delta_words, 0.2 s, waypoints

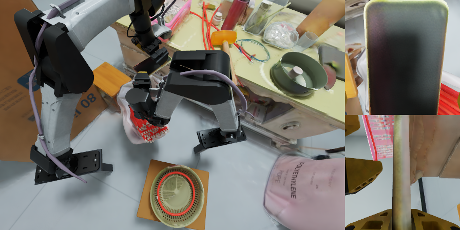R -77 458 376, -5 4 100, 3 100 -4, 13. L -43 416 448, 18 97 15, 72 -3 -70, 93. Camera 839, 9 91 40, 100 -10 0

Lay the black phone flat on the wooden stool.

R right 0 close 13 L right 2 down 12 near 2 tipnear 1 cw 1 tipleft 1 open 1
